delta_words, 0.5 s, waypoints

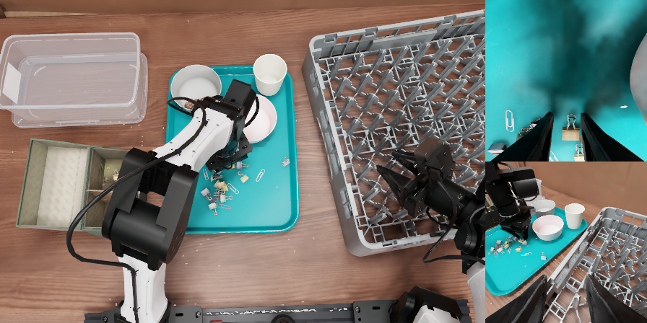R 260 702 219, -62 40 67, 74 1 67, 39. L -46 887 286, -1 100 1, 89 0 46, 28. Camera 906, -1 95 30, 100 1 0

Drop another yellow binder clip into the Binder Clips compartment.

R right 0 tipaway 0 open 1 L right 8 down 2 near 18 tipnear 1 close 1
